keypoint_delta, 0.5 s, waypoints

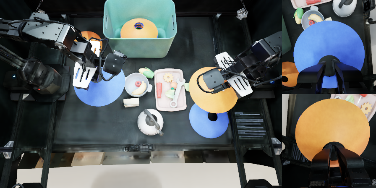R 284 576 215, -11 99 -5, -39 0 92, 5. L -148 543 236, 11 99 -2, -18 0 -98, 10. Camera 814, 1 95 31, 100 -1 0

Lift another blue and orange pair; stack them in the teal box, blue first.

R489473514506499465488499543 L500496501494501466506501535
